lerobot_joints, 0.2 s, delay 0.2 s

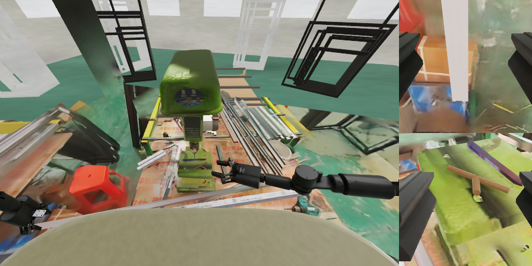R joints -32 47 -8 -111 -32 10 90, 458 -84 295, 41 86 -31, 90 -43 1, 54. L joints -46 -11 87 -79 107 -47 -93, 283 809 75, -3 21 -98, -99 -13 0, 58. Torso joints 236. Base. Camera 116 1 869, 72 0 -70, 0 -100 0
{"right_j1.pos": -31.8, "right_j2.pos": 46.9, "right_j3.pos": -8.4, "right_j4.pos": -110.8, "right_j5.pos": -31.6, "right_j6.pos": 10.1, "right_j7.pos": 90.3, "right_grip.pos": 70, "left_j1.pos": -46.5, "left_j2.pos": -11.1, "left_j3.pos": 87.4, "left_j4.pos": -78.7, "left_j5.pos": 107.0, "left_j6.pos": -47.5, "left_j7.pos": -92.6, "left_grip.pos": 75, "t1.pos": 235.6, "forward.pos": 0.0, "left.pos": 0.0, "turn_left.pos": 0.0}

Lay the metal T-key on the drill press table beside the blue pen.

{"right_j1.pos": -32.5, "right_j2.pos": 43.5, "right_j3.pos": -6.6, "right_j4.pos": -112.7, "right_j5.pos": -30.0, "right_j6.pos": 8.2, "right_j7.pos": 89.0, "right_grip.pos": 71, "left_j1.pos": -46.5, "left_j2.pos": -11.1, "left_j3.pos": 87.4, "left_j4.pos": -78.7, "left_j5.pos": 107.0, "left_j6.pos": -47.5, "left_j7.pos": -92.6, "left_grip.pos": 78, "t1.pos": 235.6, "forward.pos": 0.0, "left.pos": 0.0, "turn_left.pos": -0.1}
